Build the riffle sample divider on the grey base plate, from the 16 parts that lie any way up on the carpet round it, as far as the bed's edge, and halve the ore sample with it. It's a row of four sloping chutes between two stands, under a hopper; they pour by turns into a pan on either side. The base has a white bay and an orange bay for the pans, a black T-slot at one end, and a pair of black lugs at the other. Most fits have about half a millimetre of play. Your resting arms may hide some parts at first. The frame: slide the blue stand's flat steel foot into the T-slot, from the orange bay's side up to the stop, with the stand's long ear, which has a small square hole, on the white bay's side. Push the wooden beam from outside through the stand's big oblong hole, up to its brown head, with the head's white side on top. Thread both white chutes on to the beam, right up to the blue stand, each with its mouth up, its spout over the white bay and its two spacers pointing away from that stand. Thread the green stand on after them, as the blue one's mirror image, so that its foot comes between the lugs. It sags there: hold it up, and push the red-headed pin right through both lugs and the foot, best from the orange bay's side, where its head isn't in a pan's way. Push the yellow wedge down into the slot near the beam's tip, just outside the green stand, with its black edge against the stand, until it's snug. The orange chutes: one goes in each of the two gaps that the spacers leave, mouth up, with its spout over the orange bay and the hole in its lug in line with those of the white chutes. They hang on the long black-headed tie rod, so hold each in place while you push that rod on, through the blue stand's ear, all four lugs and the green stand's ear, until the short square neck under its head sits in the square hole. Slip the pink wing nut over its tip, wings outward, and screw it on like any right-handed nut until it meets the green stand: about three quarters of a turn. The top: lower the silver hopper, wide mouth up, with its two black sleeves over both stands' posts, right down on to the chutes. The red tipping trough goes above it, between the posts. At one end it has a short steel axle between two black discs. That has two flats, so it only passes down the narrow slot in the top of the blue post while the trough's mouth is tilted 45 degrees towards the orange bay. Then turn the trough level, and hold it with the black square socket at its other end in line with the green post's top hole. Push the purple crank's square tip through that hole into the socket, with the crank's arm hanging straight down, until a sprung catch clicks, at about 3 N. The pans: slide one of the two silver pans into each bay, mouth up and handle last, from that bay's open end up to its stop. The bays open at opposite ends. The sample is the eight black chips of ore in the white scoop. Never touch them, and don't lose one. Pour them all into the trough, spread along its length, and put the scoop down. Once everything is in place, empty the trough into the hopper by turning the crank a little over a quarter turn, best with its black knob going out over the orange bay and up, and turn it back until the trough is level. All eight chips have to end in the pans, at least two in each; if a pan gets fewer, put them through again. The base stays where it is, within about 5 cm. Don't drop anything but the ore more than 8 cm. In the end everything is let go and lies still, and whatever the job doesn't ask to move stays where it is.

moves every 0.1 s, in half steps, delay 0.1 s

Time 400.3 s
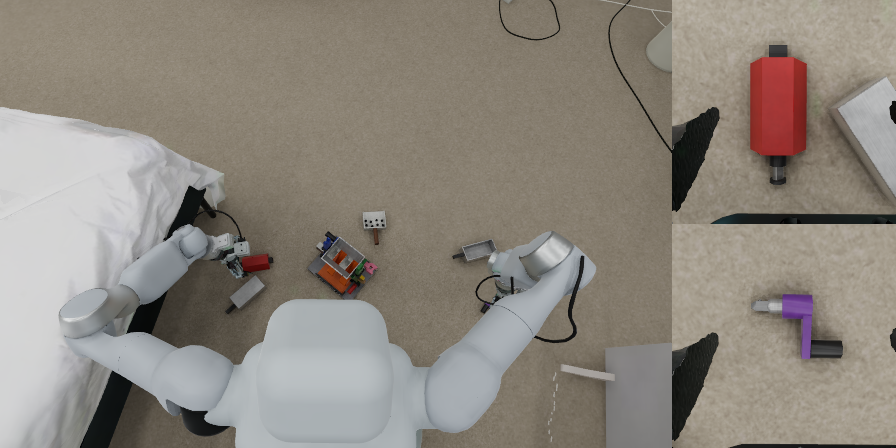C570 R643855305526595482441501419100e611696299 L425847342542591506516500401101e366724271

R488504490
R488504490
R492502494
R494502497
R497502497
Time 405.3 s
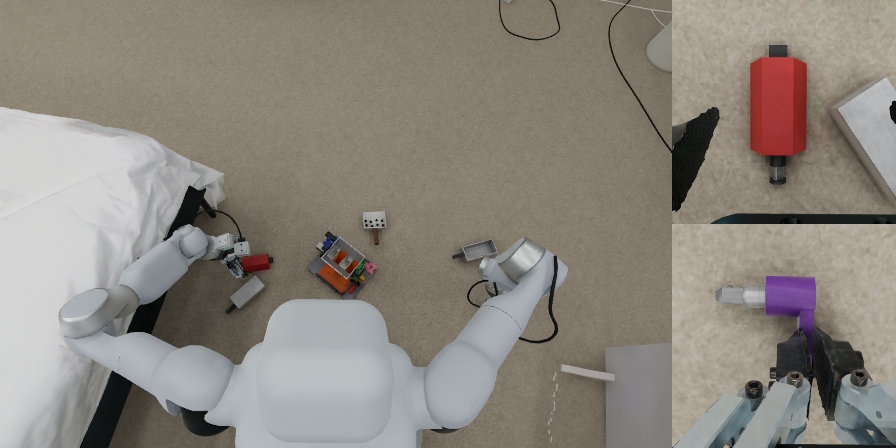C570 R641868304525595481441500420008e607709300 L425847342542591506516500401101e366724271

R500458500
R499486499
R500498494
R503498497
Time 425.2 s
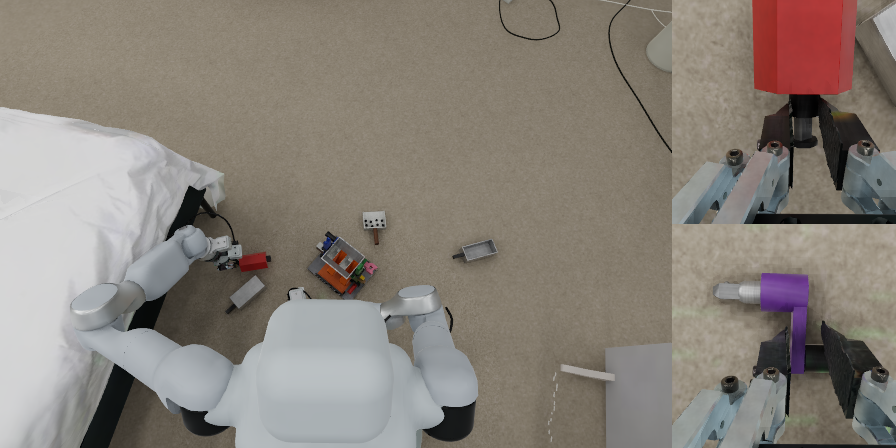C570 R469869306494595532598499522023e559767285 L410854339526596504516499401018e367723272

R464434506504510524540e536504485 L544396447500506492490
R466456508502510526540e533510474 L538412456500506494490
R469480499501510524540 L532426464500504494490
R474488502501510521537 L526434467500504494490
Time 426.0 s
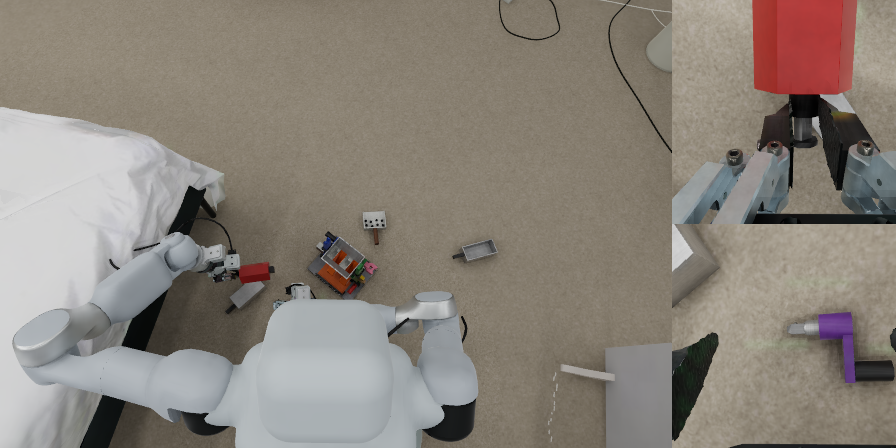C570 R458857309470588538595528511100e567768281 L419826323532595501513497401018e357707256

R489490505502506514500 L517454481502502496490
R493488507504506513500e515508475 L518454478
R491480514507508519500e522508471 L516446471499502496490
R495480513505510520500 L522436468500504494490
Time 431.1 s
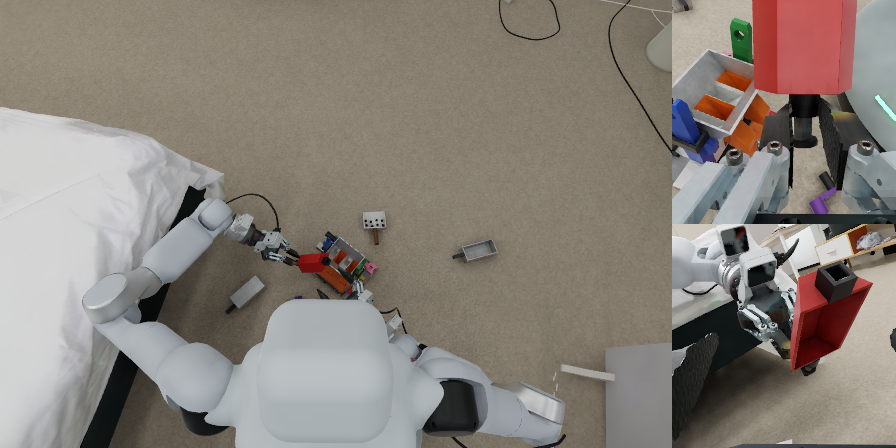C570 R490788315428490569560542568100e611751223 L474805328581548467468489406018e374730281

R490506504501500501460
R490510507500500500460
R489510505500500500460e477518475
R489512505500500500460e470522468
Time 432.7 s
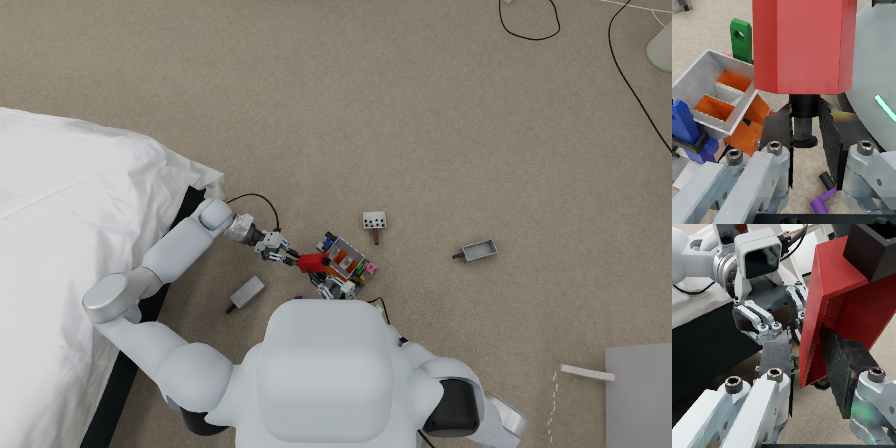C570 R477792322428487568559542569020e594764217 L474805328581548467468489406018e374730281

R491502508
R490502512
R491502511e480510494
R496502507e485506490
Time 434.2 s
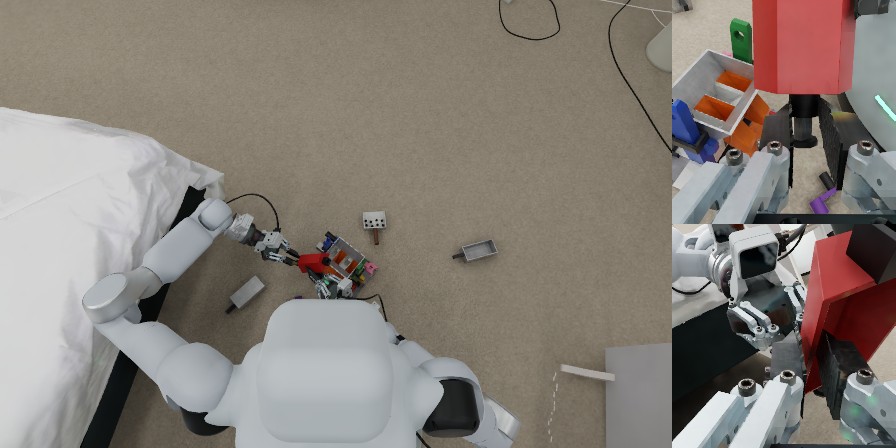C570 R475792324428488568559541569003e591766216 L474805328581548466468489406018e374730281

hold
hold
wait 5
L501500501499500499518
L501500501499500499518
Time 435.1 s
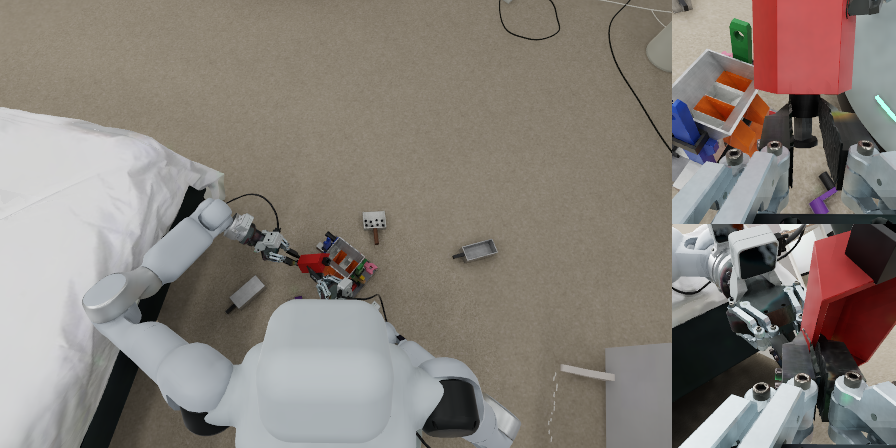C570 R475792324428488569559541569003e591766216 L474805328581548466468489406020e374730281

L499500501500500500515
L497500500500500500505
hold
hold
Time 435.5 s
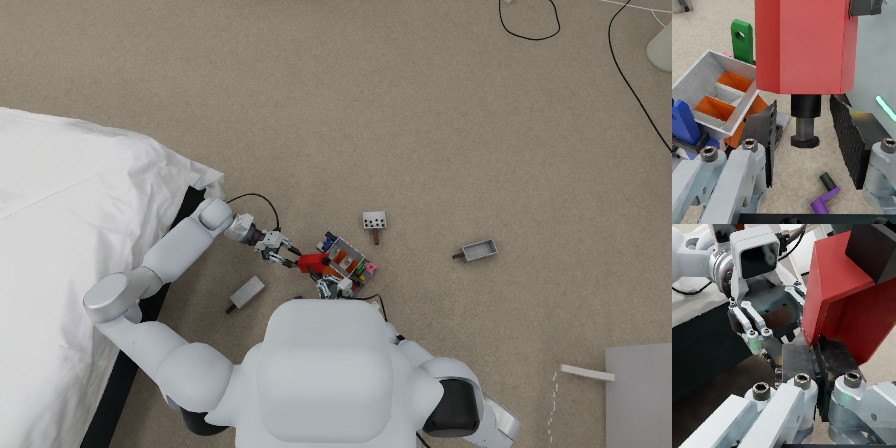C570 R475792324428488568559541569003e591766216 L474805328581548466468489406035e374730281

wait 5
L480490508
L464480515
L470484518
L478486515
L479486509
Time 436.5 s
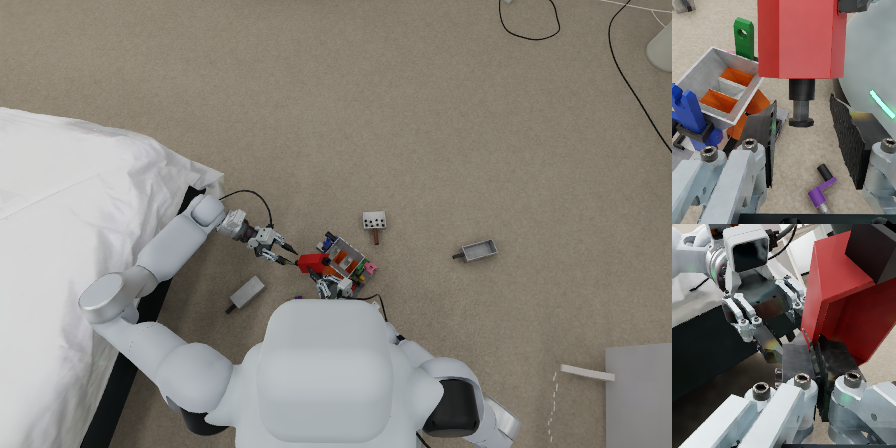C570 R475792324428488568559541569003e591766216 L468802330581548466467488406035e373728281

L476486515e494474508
L481488512e494474511
L483494508
L486496505
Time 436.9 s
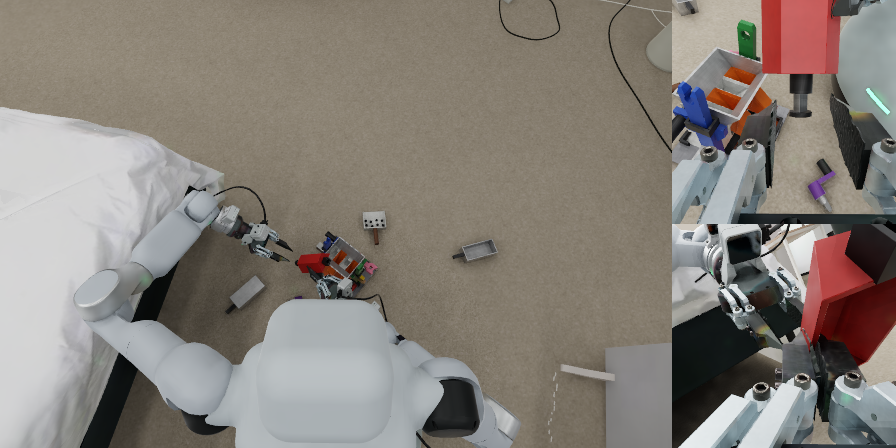C570 R475792324428488568559541569003e591766216 L464799332581548466467489406035e372725282

L486496505
L486494505
L487492507e497478508
L493496504e497480508
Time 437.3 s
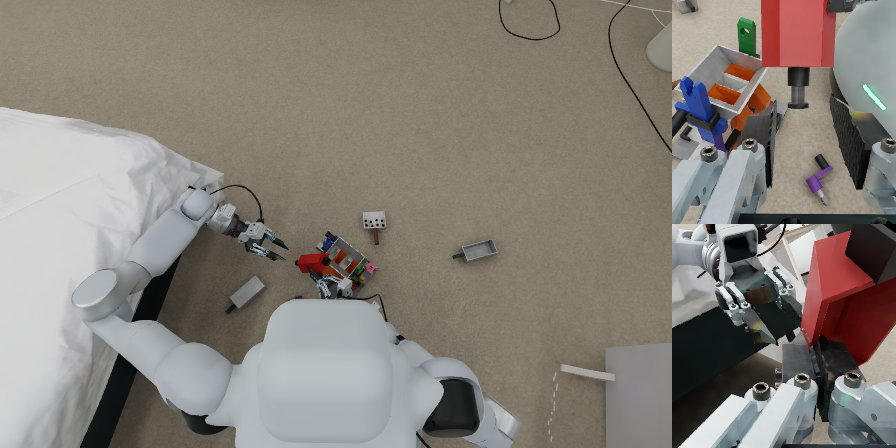C570 R475792324428488568559541569003e591766216 L462797333581547466467489406035e372724282

L496502501
hold
hold
hold
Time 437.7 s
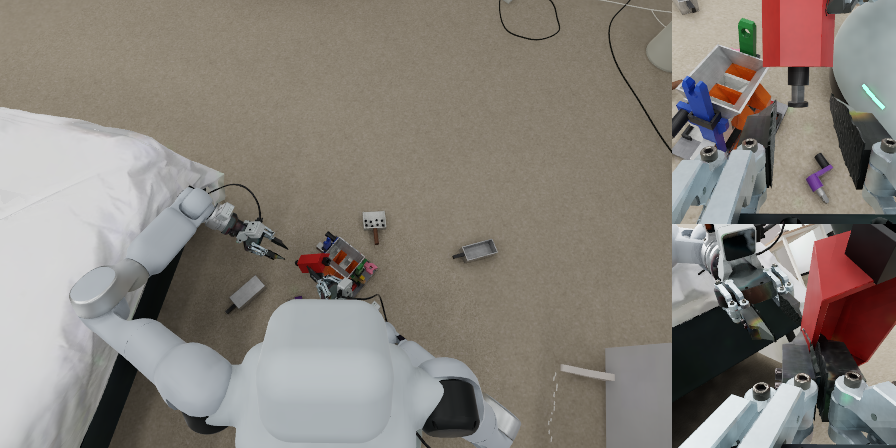C570 R475792324428488568559541569003e591766216 L462798333581548466467489406035e372722284

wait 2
R483478485510492496498 L519496523503500500540
R467458471520484492498 L538490546507500499540
R471456475520486495498 L538488543506500497540
R472454477520486495498 L533490546506498497538
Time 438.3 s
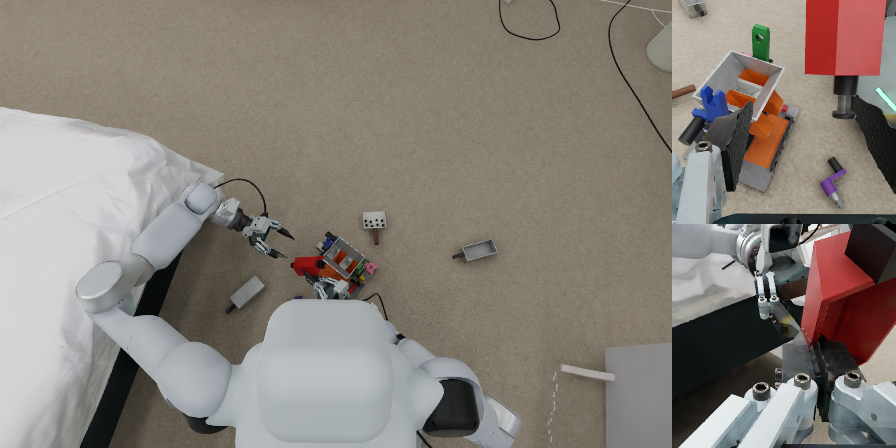C570 R471787320423484562555532577003e592766217 L467796339581548467467492406075e375723288

R465448469523482492498 L538490555507498499526
R471452478520486492498e501502504 L537488548507498499514e525492535
R472452477521486493498e497502503 L537488548507498499500e525490535
R468448472523484492498 L537492550507498499500
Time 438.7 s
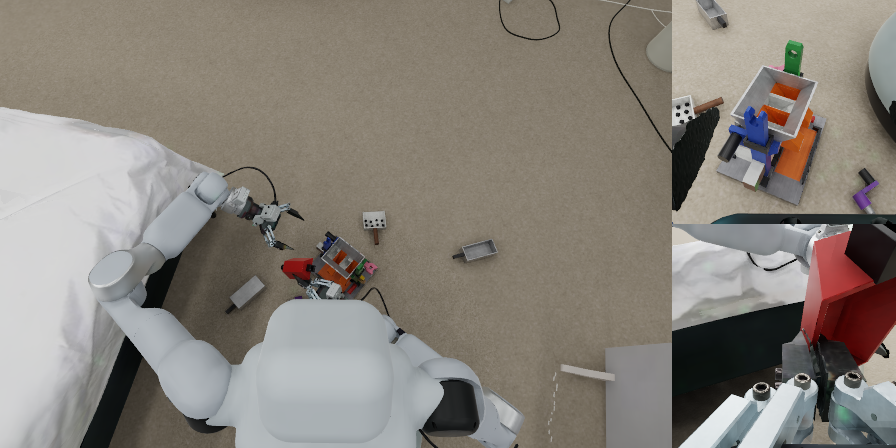C570 R464779314415481550547516587003e593766219 L474794349582549471469497405101e380723294

R474456478519486493498 L536492541507500499500
R472452477521484493498 L515496522
R464450465526482492498 L501498510
R475458477520488495498 L498498504
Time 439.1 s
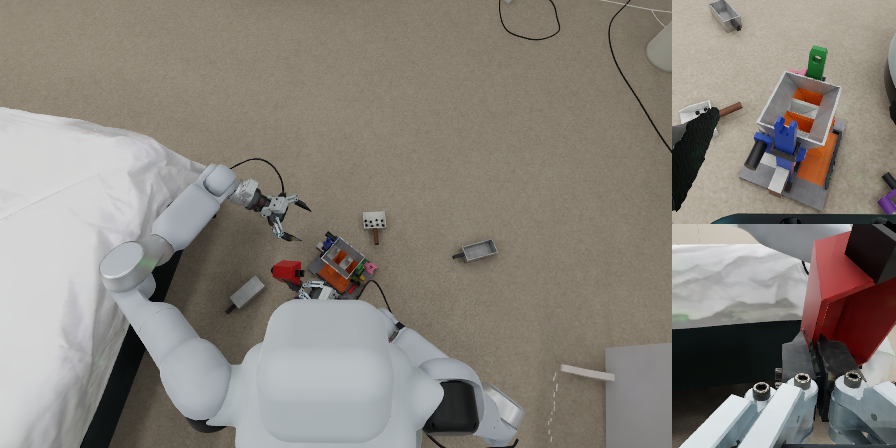C570 R458770308409479536537499593003e594766223 L479794354583549472468499405101e383723298

R475464474520486492498 Le501486507
R471464464527480488498 Le500482508
R470462460531478490498
R473472460531478490498
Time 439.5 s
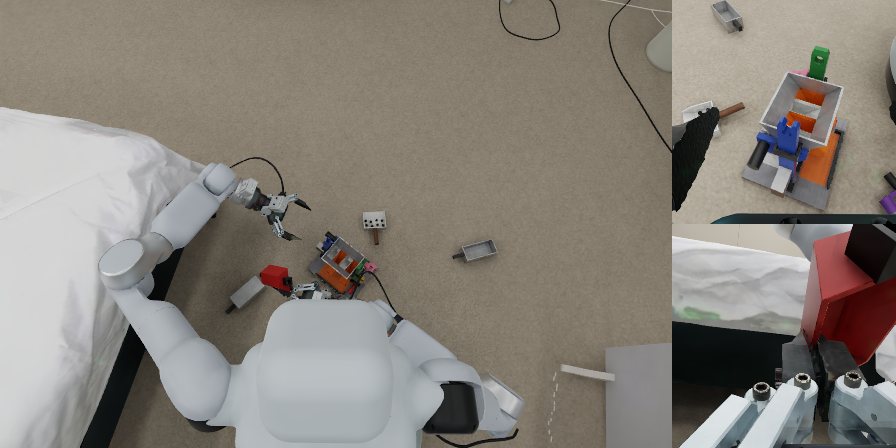C570 R452764301404481521524480595003e595766229 L479793354583549472468500405101e383721299

R478484460531478487498
R483488461531480487498
R487496460531480487498e499502528
R488502459531480487498e498502527
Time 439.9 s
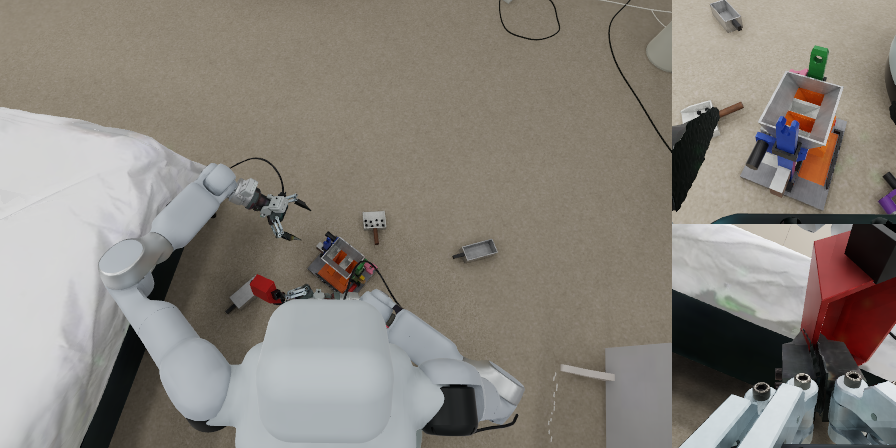C570 R449764292401489502506458590003e596766236 L479793354583549472468500405101e383721299

R491506464531480490498 Le500482508
R492510463533480488498 Le501482510
R497520467531480487498
R501518469531480487498
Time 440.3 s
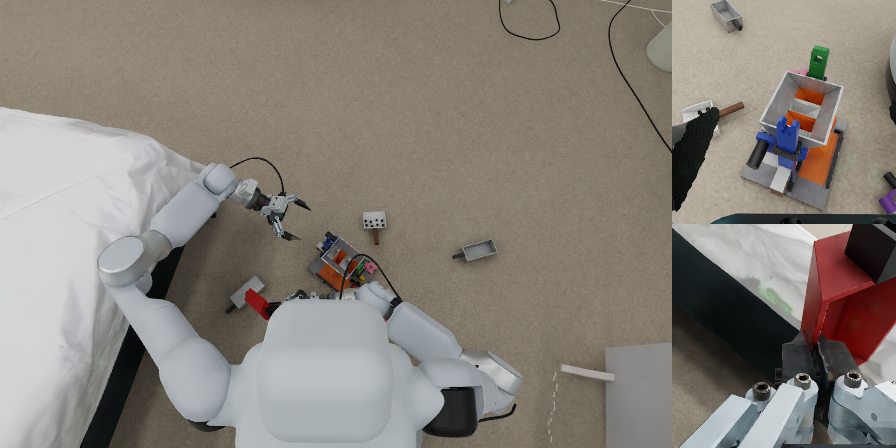C570 R447767284401500486489438578003e596766242 L479793354582549472468500405101e383719300

R506524475532482484498
R508524476530482485498
R509526480531482487498
R513530485533482485498
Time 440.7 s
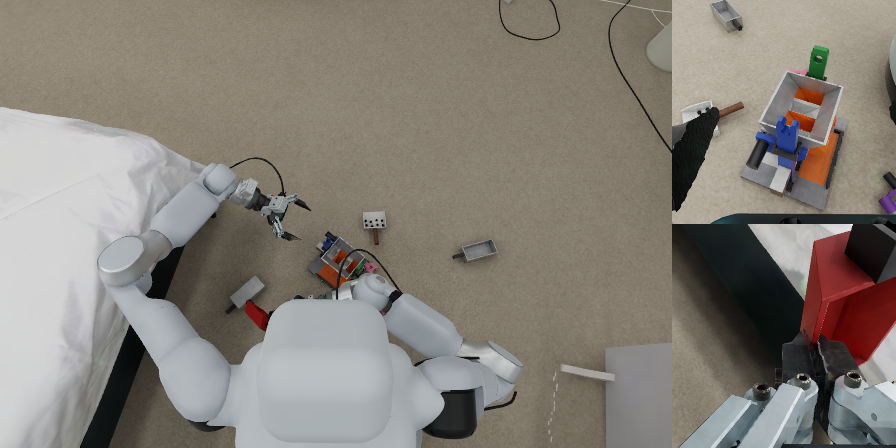C570 R449773279404516475472425560003e597765248 L479793354583549472468500405101e383718300

R517532489532482484498 Le503484509
R520532492530482485498 Le503484509
R524536496533482485498
R527540502533482485498
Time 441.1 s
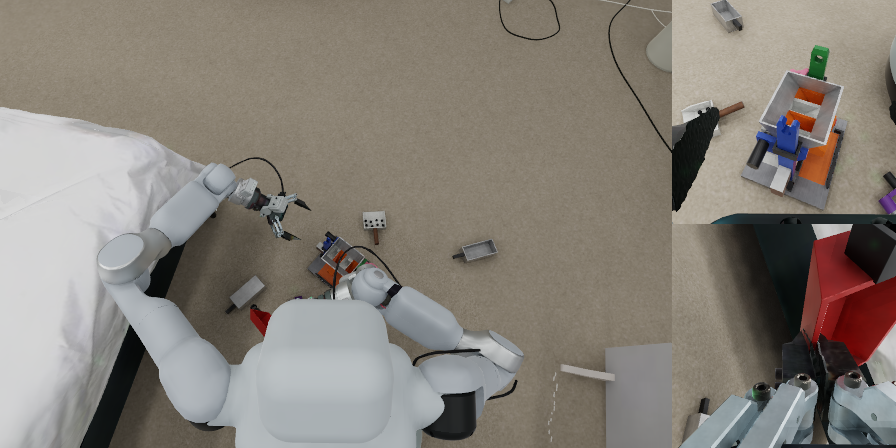C570 R453782277411533469456418536003e598763255 L479793354582549472468500405101e383717301

R528538506532484484498e516476543
R529538511532484484498e519472546
R532534514532484484498
R533534518532484484498
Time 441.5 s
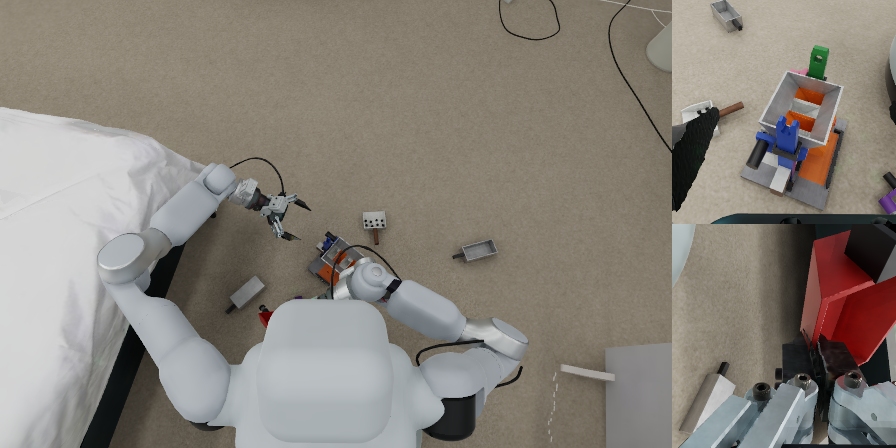C570 R459790279420551468443418511003e600759262 L479793354583549472468500405101e383717301

R536532524533484485498 Le501486507
R536530529533484485498e519462546 Le503486509
R539528535533486482498e521454554
R543526539533486482498
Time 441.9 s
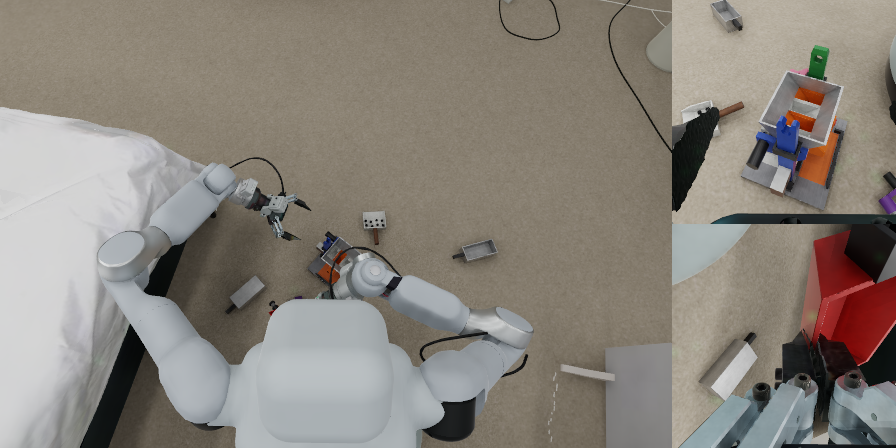C570 R467798286430567474434426486003e603754269 L479793354582549472468500405101e384715301

R543524542533484482498
R543524548533486482498e516458540
R542520553532488484498e519450543
R545520554532486484498
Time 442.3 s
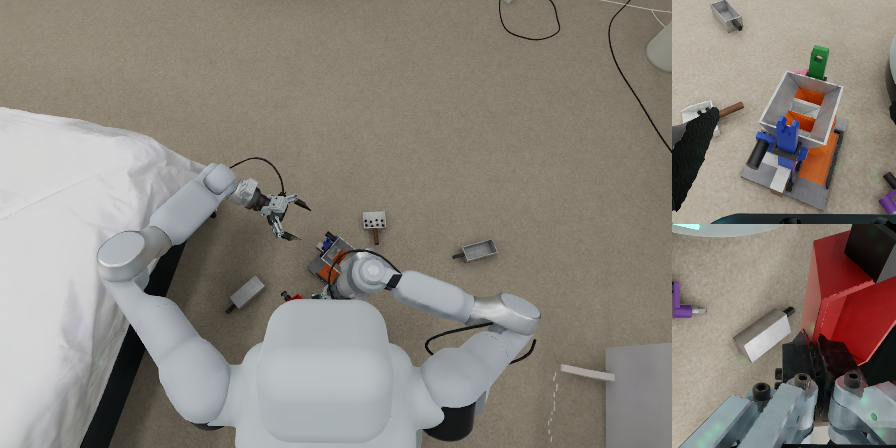C570 R476803296442580486428441463003e605747276 L479793354583549472468500405101e384715302

R527510532519490491498
R525506532519492491498e512464527 Le504488507
R536514549529490487498e515454533 Le504486507
R527508537520494489498
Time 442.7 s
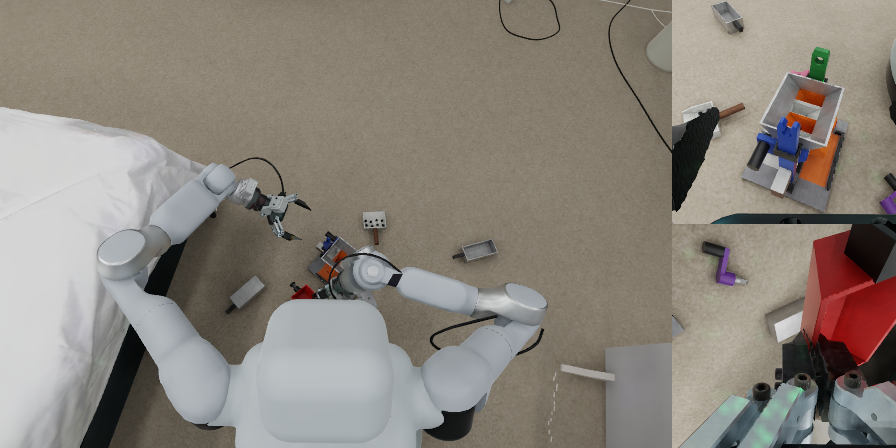C570 R483806305450587497427456448003e607741281 L479793354583549472468500405101e384714302

R526508533519492491498
R534510550527490488498e509462524
R526506539519494491498e509454530
R526504539520492489498
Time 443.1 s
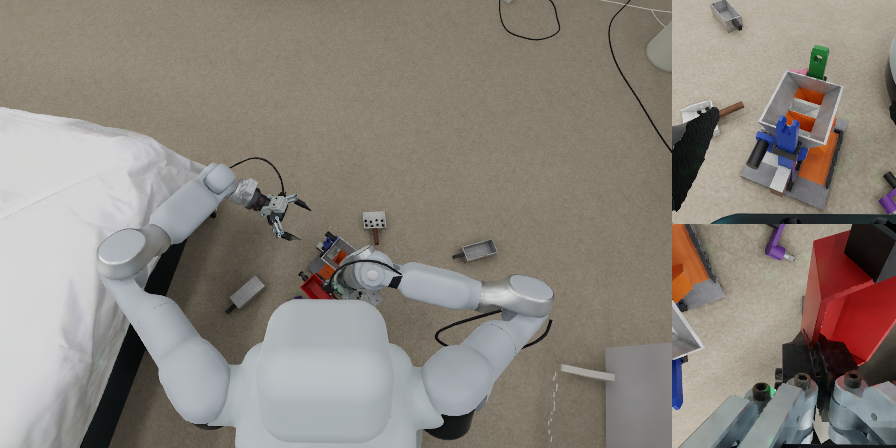C570 R488808313456590507427469439003e609735285 L479793354583549472468500405101e384713302

R533506555526490487498
R526504542519494491498e505464520
R526504545519494491498e505456526
R535506560527492485498
